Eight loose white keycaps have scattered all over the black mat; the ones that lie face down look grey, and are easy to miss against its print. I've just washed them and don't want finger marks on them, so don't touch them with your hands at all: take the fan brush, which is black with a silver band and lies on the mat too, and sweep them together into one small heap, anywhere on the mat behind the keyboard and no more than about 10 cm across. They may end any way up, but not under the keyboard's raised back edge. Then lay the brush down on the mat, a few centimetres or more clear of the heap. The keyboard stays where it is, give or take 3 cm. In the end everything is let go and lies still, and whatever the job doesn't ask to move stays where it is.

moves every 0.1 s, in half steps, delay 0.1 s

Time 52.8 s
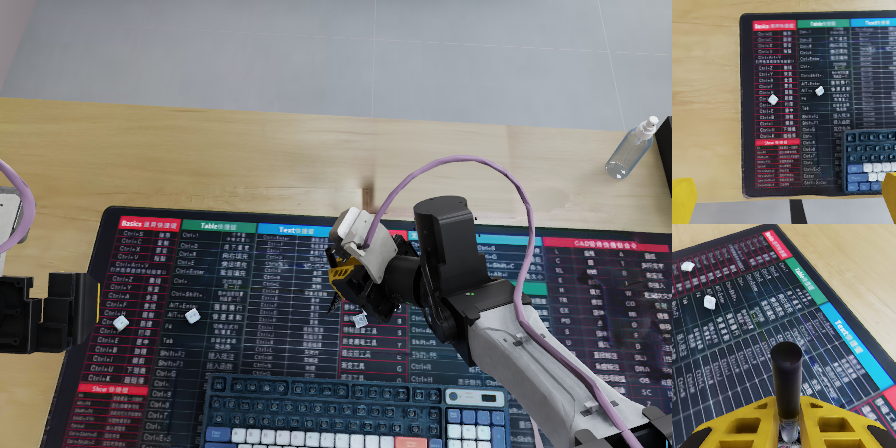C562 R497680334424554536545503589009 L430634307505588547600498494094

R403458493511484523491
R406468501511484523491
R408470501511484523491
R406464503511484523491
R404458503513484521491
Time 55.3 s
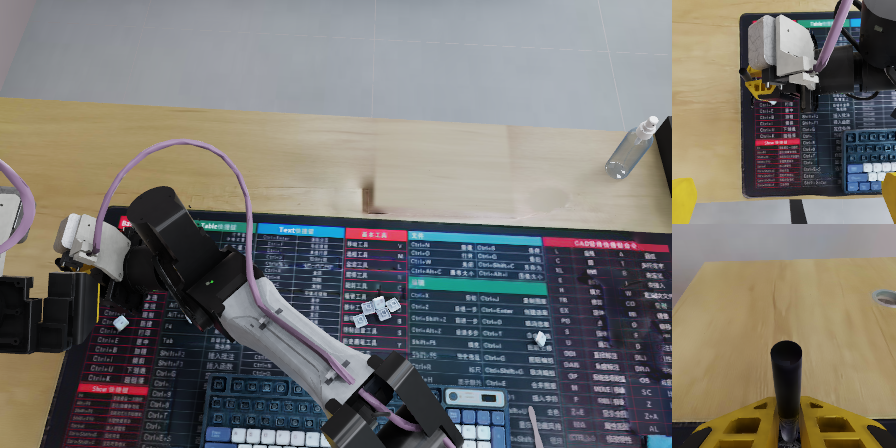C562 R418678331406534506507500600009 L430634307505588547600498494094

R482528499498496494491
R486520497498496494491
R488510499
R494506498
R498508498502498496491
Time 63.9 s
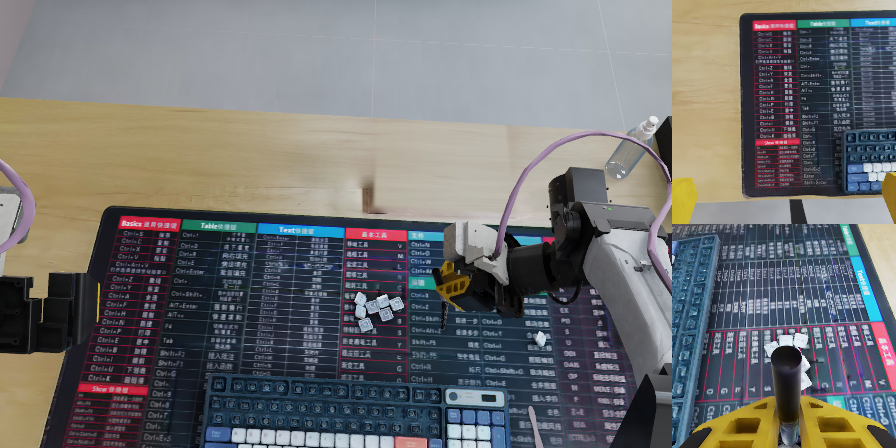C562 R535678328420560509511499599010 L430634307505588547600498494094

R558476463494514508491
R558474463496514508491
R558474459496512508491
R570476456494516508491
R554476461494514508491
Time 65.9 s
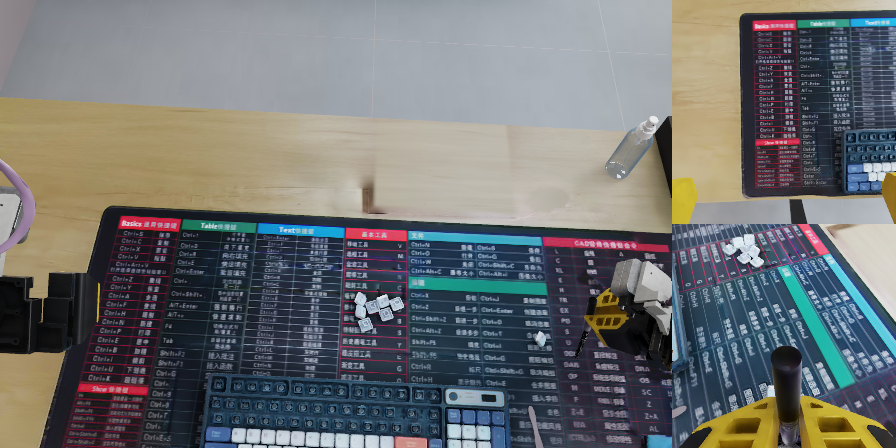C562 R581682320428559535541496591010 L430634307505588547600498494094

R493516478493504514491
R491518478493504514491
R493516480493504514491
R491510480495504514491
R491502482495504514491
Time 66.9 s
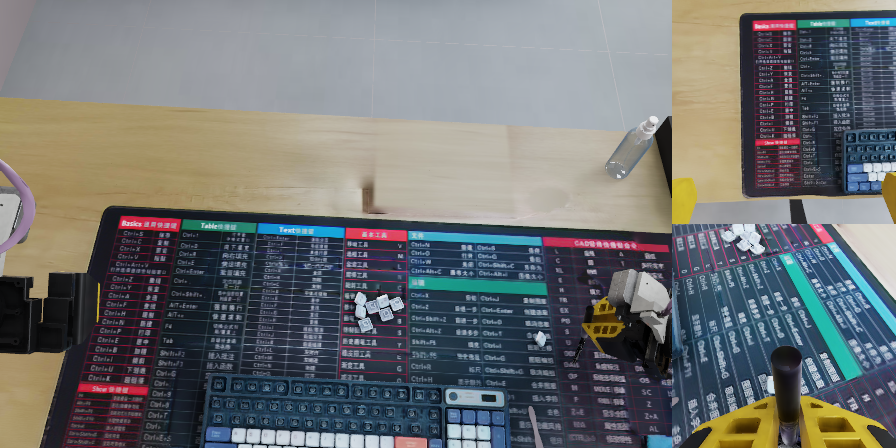C562 R582687319427559535540496592010 L430634307505588547600498494094

R489492483493506514491
R489492483493506514491
R489492481493506514491
R487492481493506514491
R487492481493506516491
R487490481493506516491
R489490483493506514491
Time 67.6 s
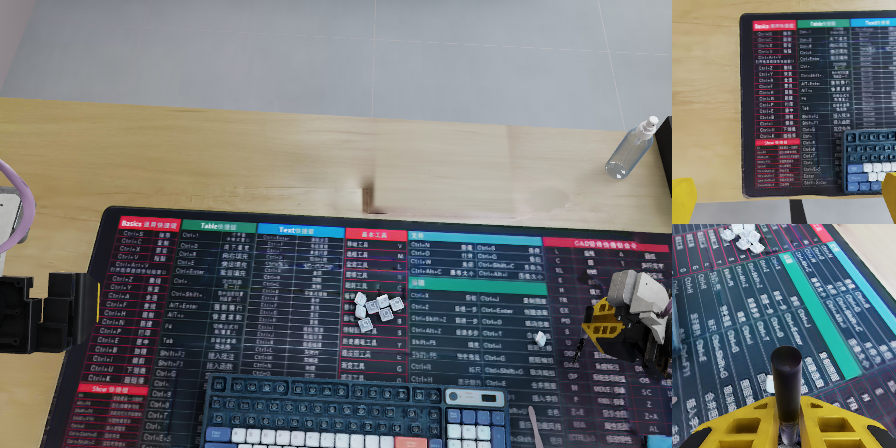C562 R582687319427559535540495592010 L430634307505588547600498494094

R489490483491506515491
R489490483493506514491
R489490483493504514491
R489490483493504514491
R489490483493506514491
R489490483491506517491
R489490483491506517491
R489490483493506514491
R489488483493506514491
R489488483493506514491
R489488483493506514491
R489488483493506514491
R485500487495504514491
R484510495499502514491
R478520499499500514491
R478526505499500512491
R462522508497494514491
R449510513497490514491
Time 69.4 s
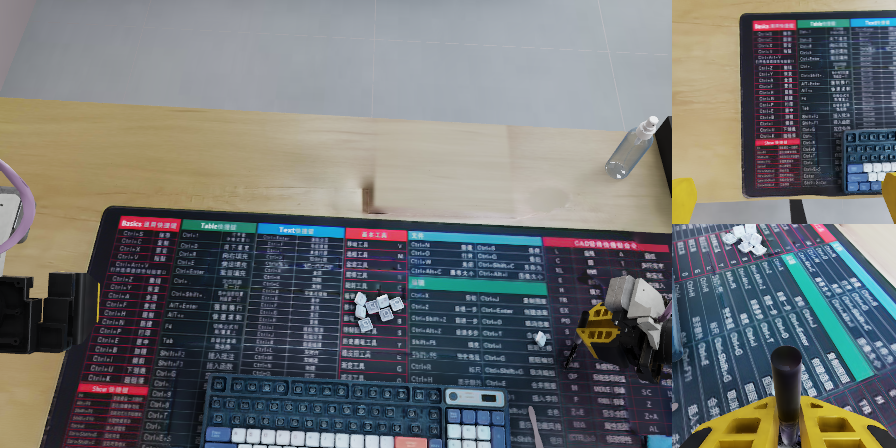C562 R580690319425556535541499591010 L430634307505588547600498494094

R427502524499482514491
R416498533499476512491
R412498537499476512491
R410500535497476512491
R435500522495484510491
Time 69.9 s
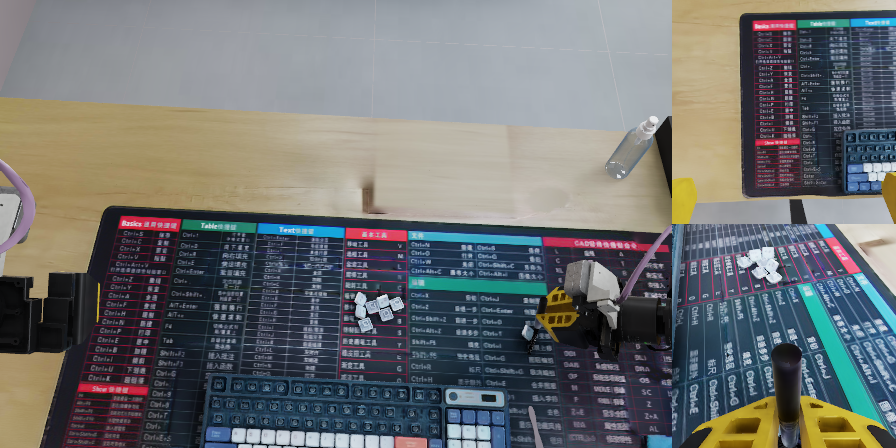C562 R565691326417550523526499596010 L430634307505588547600498494094

R435500518492486508491
R429500516492484508491
R441500513492486506491
R429500514492484506491
R425500512492482506491
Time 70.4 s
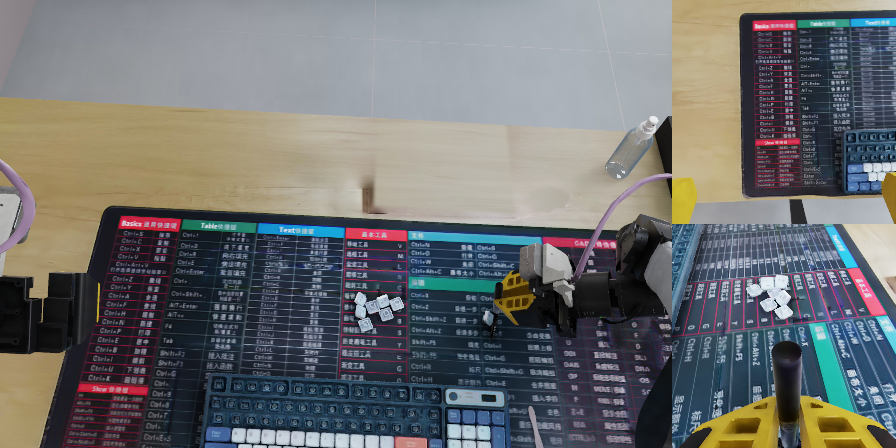C562 R554691330414548515516499599010 L430634307505588547600498494094

R438500509492486506491
R428502510492484506491
R422502506490482507491
R438502505490486507491
R428502502490484505491
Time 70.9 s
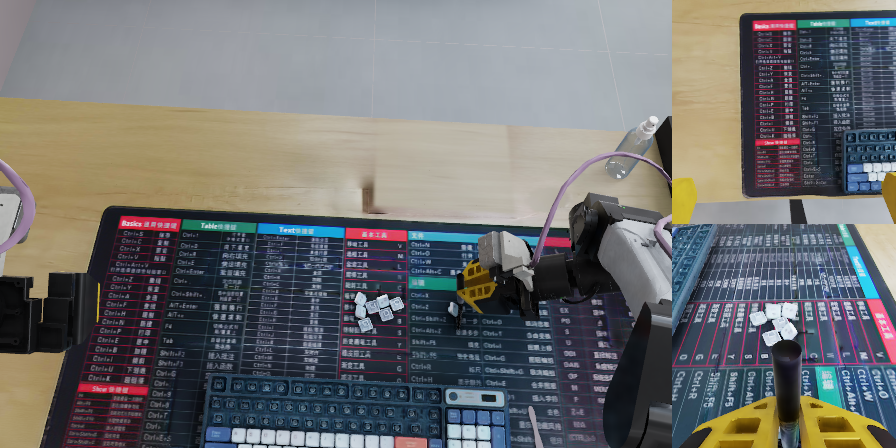C562 R540691333411546503503499600010 L430634307505588547600498494094

R424502500490484503491
R436502502490486503491
R426504502492484500491
R422504502494484500491
R438504501494488500491
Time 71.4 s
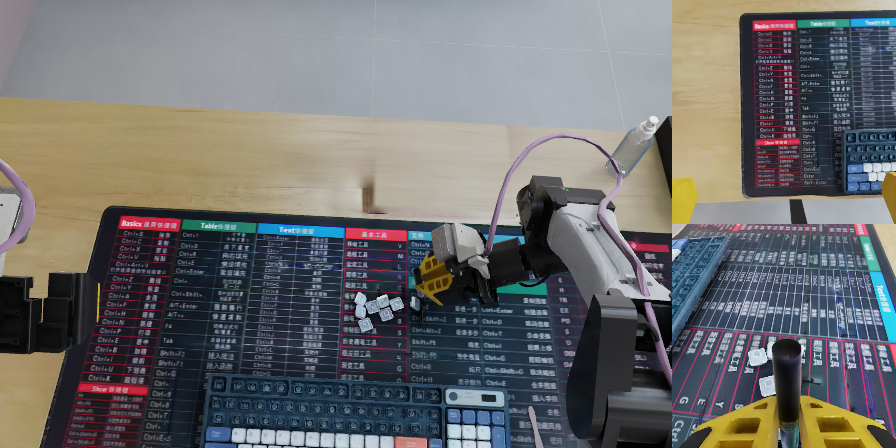C562 R527691335411545493492499600009 L430634307505588547600498494094

R442506499494492500491
R450506501496494500491
R470486502
R488464503
R508426500
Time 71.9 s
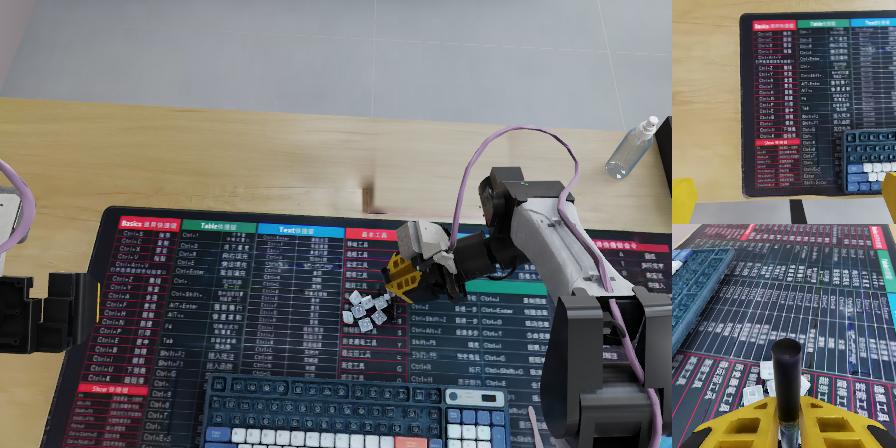C562 R518690335412545489487499599009 L430634307505588547600498494094

R522396495496500496491
R543402476495502484491
R566418462496504472491
R568438456498502470491
R573450452502502462491
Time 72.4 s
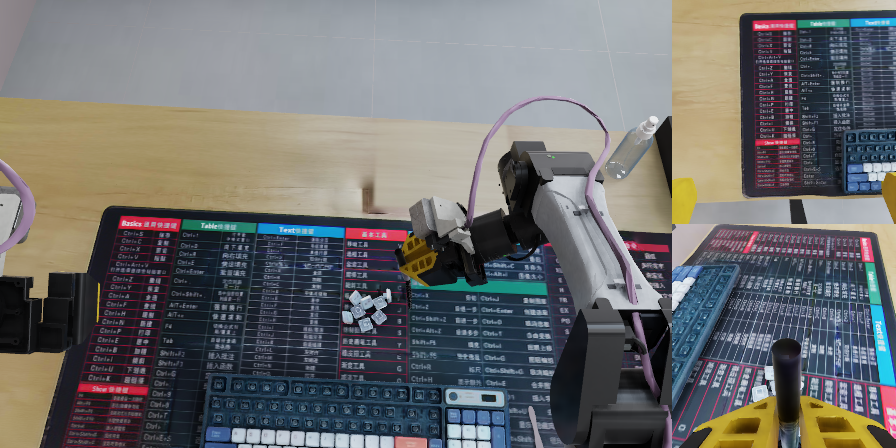C562 R525677334415552491489500599009 L430634307505588547600498494094

R573466450502500458491
R565474452500500460491
R564478456500500462491
R556484459500500466491
R552486461498500470491
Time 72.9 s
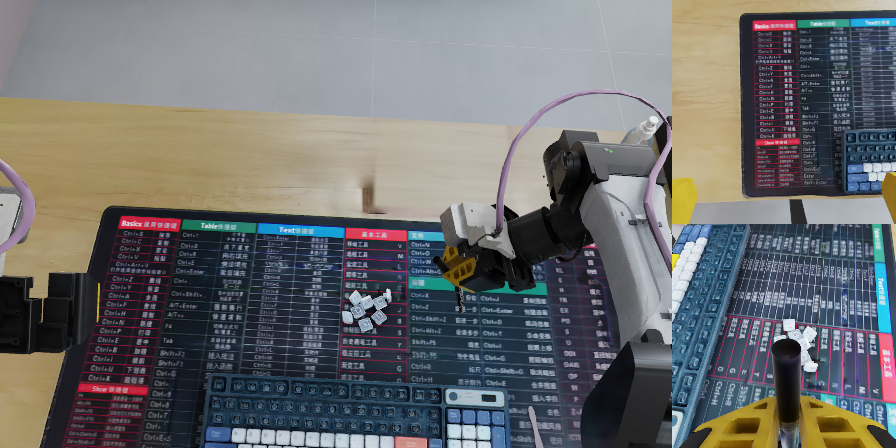C562 R536673330426567493490500600009 L430634307505588547600498494094

R544484464499500474491
R538484470501498478491
R529484472499498482491
R525484473499498484491
R523484475499500486491
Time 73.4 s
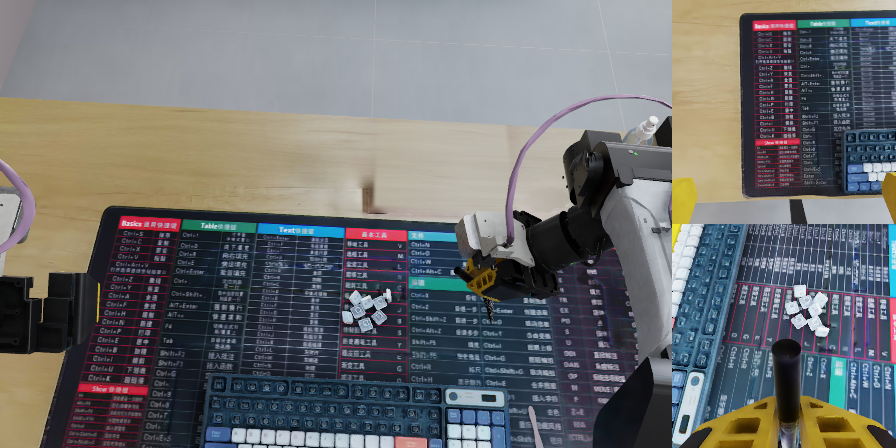C562 R542673327434575493491501600009 L430634307505588547600498494094

R525480475501500486491
R525480475501500486491
R525480475501500486491
R517482477501500490491
R513484479500498492491
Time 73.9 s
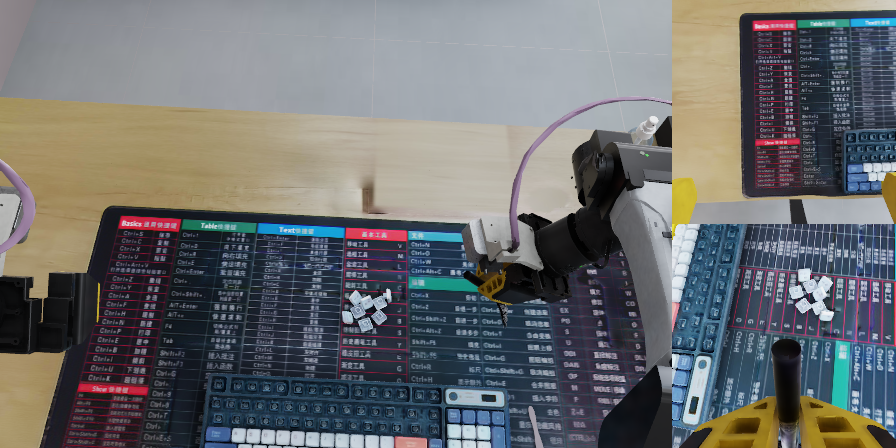C562 R546672325439579494491501600009 L430634307505588547600498494094

R509484481500498494491
R507484484
R507484484
R507484486
R505484486
R505484486
R505482486
R507482486
R505482486
R505482486
R505484486
R507484486
R507484486
R505484486
R505484486
R505484486
R507484486
R505484486
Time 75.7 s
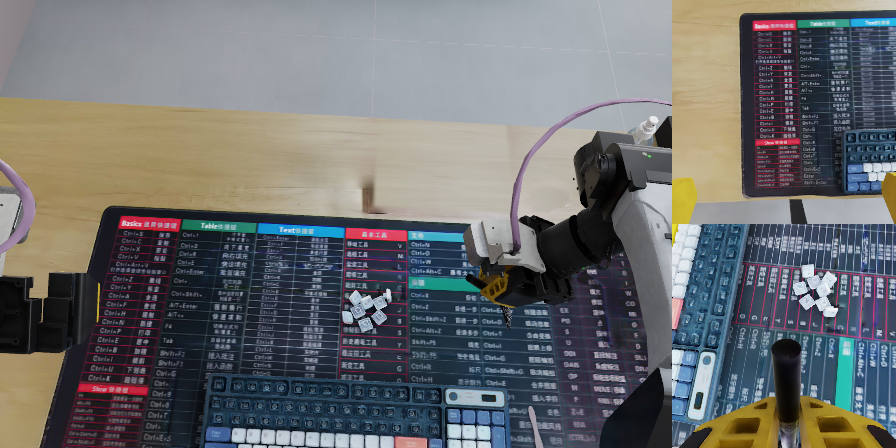C562 R546672325440580493491502600009 L430634307505588547600498494094

R505484488
R505486488
R505486488
R503486490
R503486490
R504498492503500484491
R504510492504500470491
R504524494506500456491
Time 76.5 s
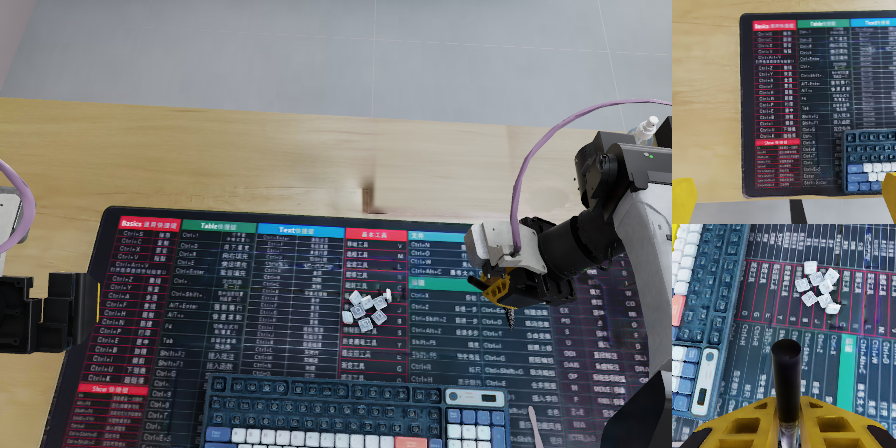C562 R547673324444582493491503600009 L430634307505588547600498494094

R500534500509500447491
R504542506511500441491
R513546511511504439491
R521546517513506439491
R525544519515506439491
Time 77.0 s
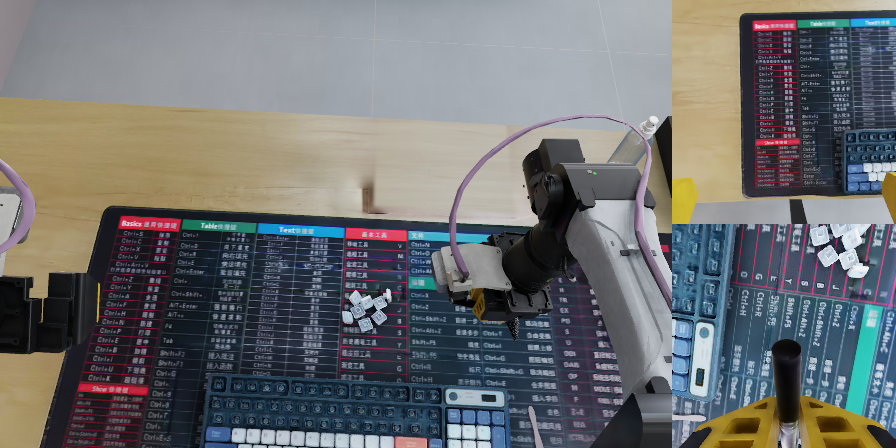C562 R546682322472596492489505599009 L430634307505588547600498494094

R527544519517504437491
R527544519517504437491
R527550521519504437491
R529556522519504439491
R527564521515504447491
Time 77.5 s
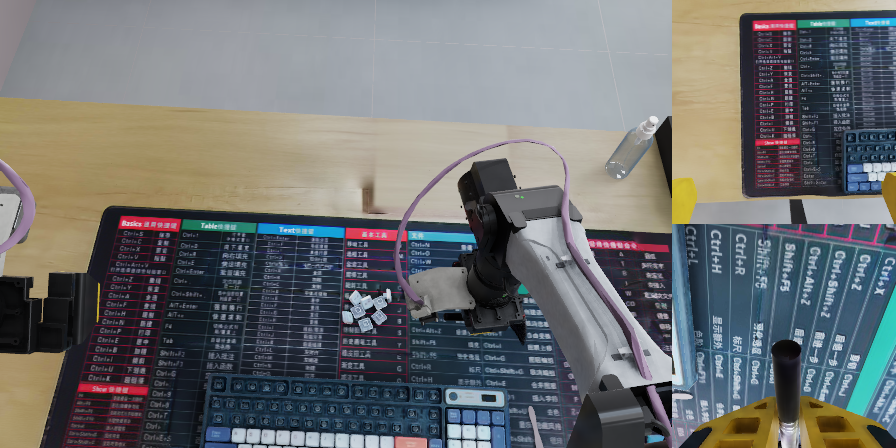C562 R548692322504600496489505599009 L430634307505588547600498494094

R523564521514504457491
R519564519510504465491
R515546515509504475491
R509536516509504483491
R507532514507502490491
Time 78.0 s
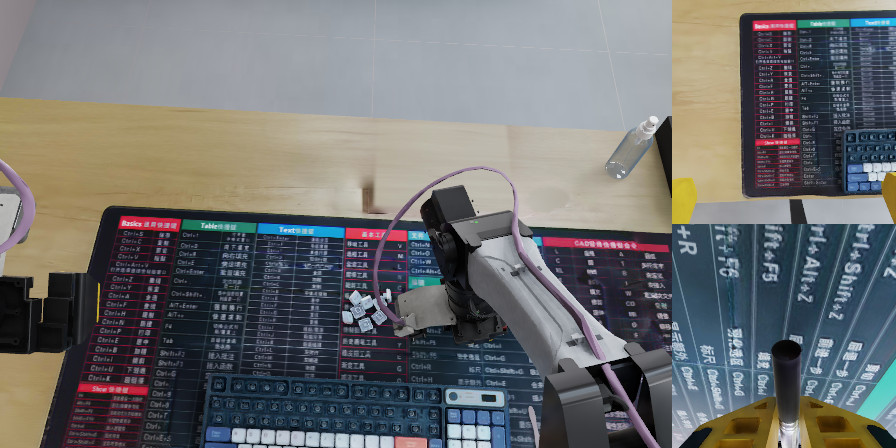C562 R550702323524597500491503600009 L430634307505588547600498494094

R505528510506502492491
R502532506502500492491
R502530504502500492491
R502532502502500494491
R502532500500500494491
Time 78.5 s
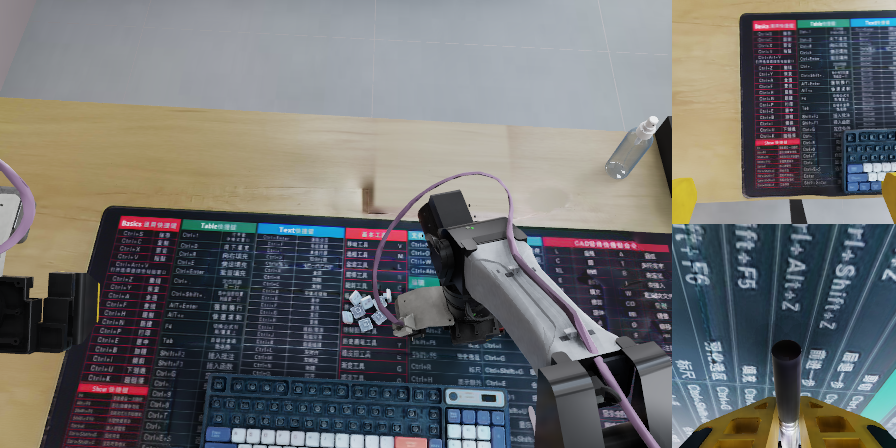C562 R551706324525597502492500600009 L430634307505588547600498494094

R500532502500500494491
R500532502502500494491
R500526502502500494491
R500520500502498494491
R500516502
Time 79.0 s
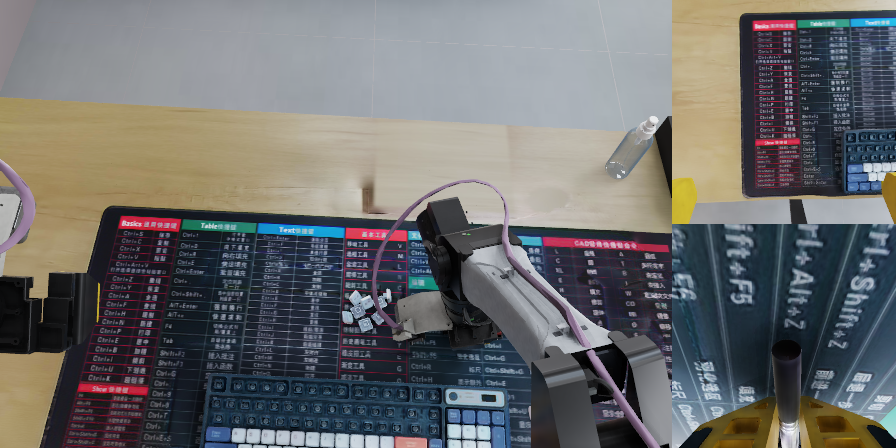C562 R551709324527596502492500600009 L430634307505588547600498494094

R498516502
R498516502
R498516502
R498516502
R498516502
R498514500
R498514500
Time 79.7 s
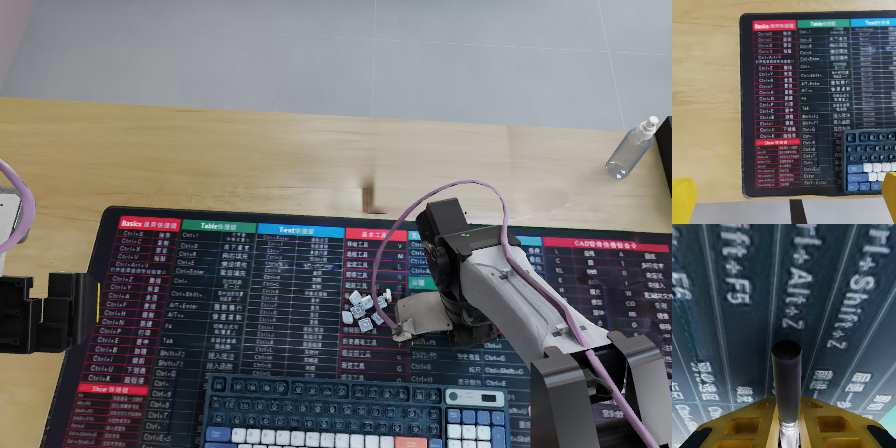C562 R551709324528596503491500600009 L430634307505588547600498494094

R498514500
R498514500
R498514500
R498514500
R498512500
R498512500498502500536
R498512498498502500536
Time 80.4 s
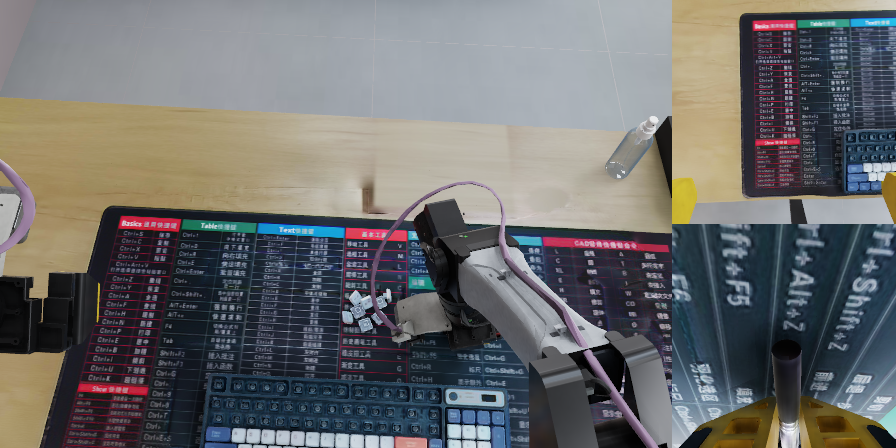C562 R551709325528596503491499600018 L430634307505588547600498494094

R498512498498500500527
R500500500500500500500
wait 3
R500474496
R500448494
R499408490494500506500
R500368492491500513500
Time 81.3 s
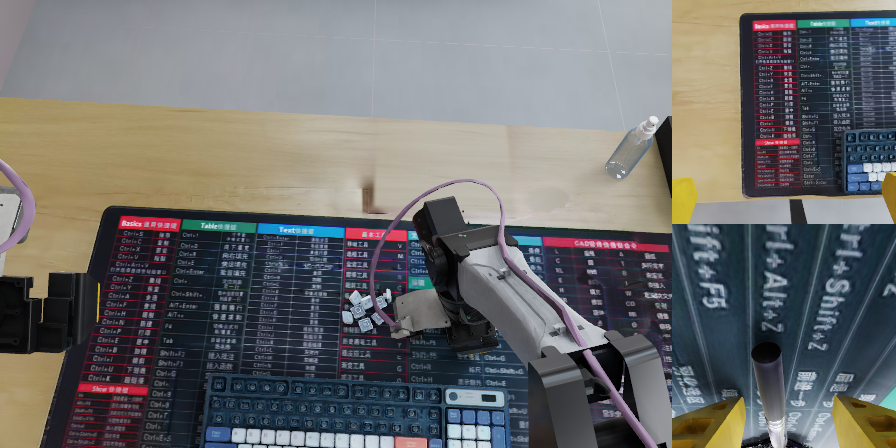C562 R551708326528596504491498600044 L430634307505588547600498494094

R499334488493500526500
R500322470492500536500
R507332448490500545500
R504348436489498547500
R499396442488496535500
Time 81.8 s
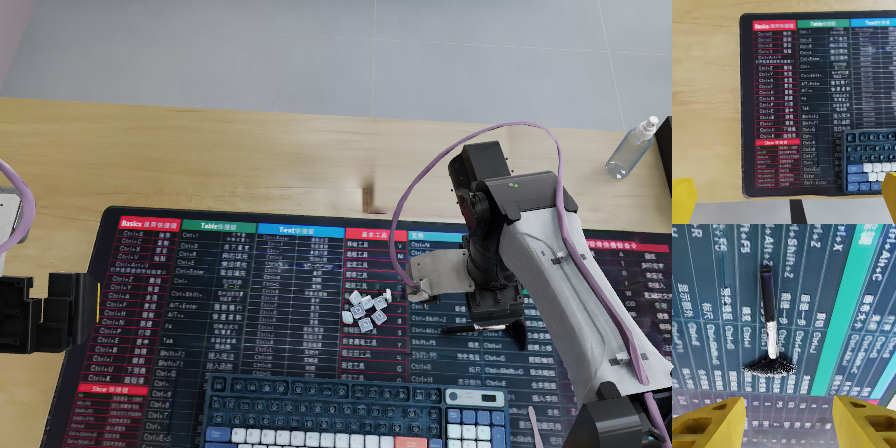C562 R551683327512599504493497600044 L430634307505588547600498494094

R491436454489494523500
R490464466493494514500
R493472476496496508500
R495472484500498506500
R497472486
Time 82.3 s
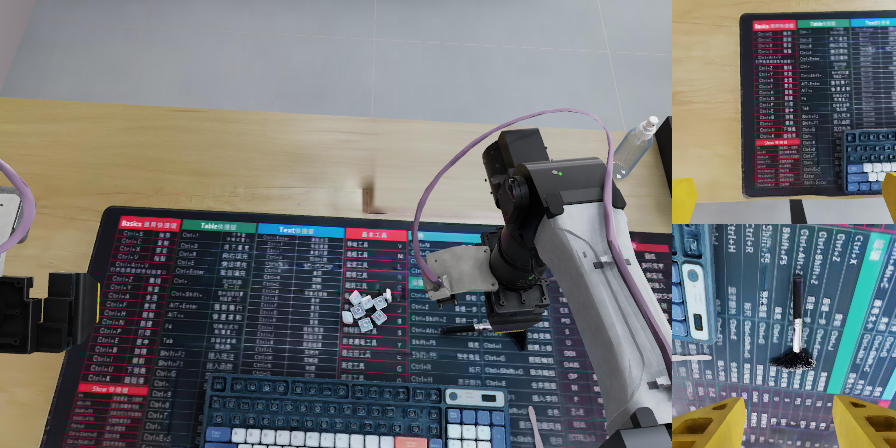C562 R551676322501600498492502600044 L430634307505588547600498494094

R497472488
R497472488
R497472488
R499472488
R499472488
R497472490
R500472492504498504500
R500472494504498504500
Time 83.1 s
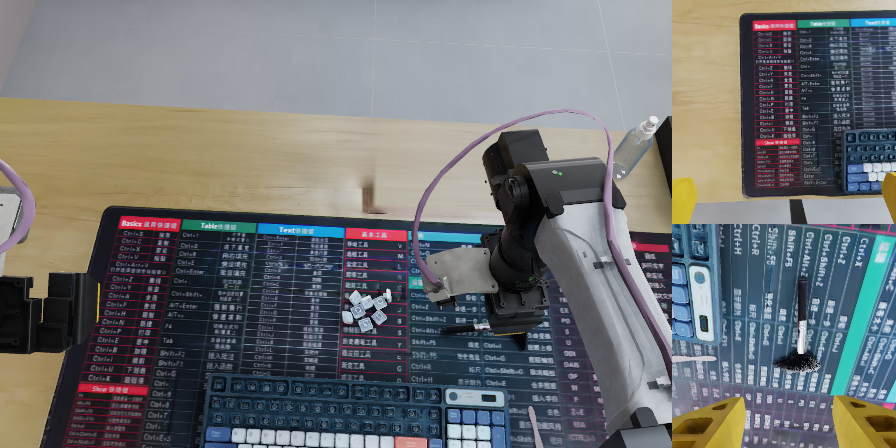C562 R550676321501600497491503600044 L430634307505588547600498494094

R500472494504498504500
R500472496506498504500
R500472496506500504500
R500472496506500504500
R500472496506500504500
R500472496506500504500
R500472496506500502500
R500472496506500502500
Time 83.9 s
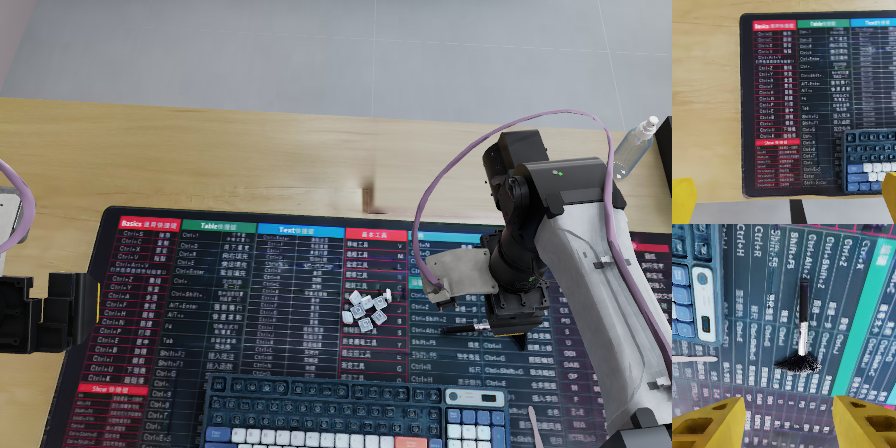C562 R550675321500600497491503600044 L430634307505588547600498494094

R502476496
R500480498
R500484498
R500484498
R500484498
R502484498
R502484498
R500484498
R500484498
R500484498
R500484498
R500484498
R500484500
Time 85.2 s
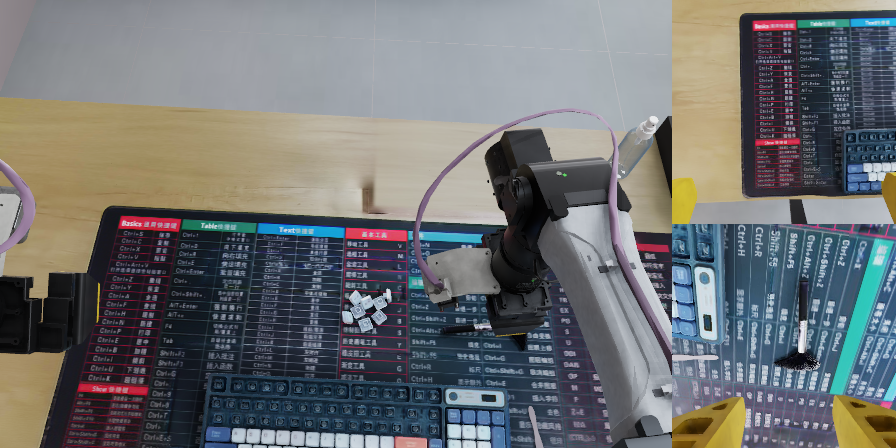C562 R550674321500600498491502600044 L430634307505588547600498494094

R500486500
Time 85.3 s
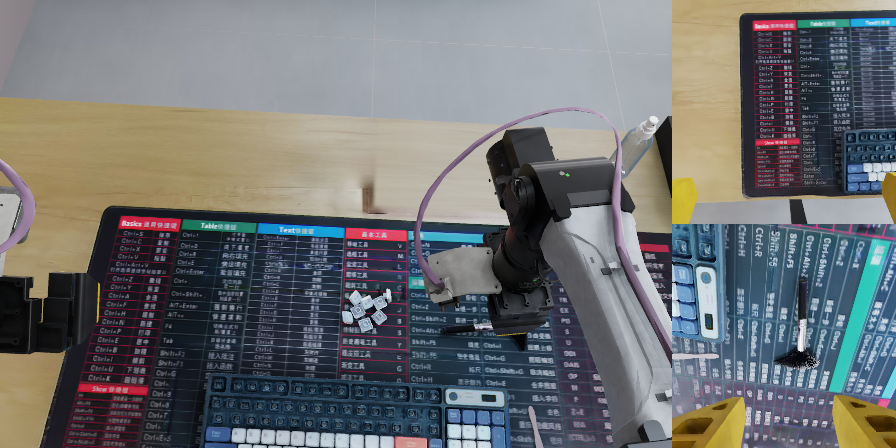C562 R550673320500600498491502600044 L430634307505588547600498494094

done
